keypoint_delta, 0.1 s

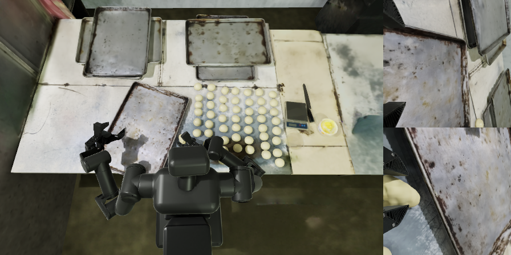R -46 1259 348, -49 73 47, 70 0 72, 48. L -447 1146 409, 31 57 76, 93 0 -37, 108. Camera 1274, 1 95 33, 100 -1 0

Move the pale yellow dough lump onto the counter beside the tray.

R500502500488500488513500513
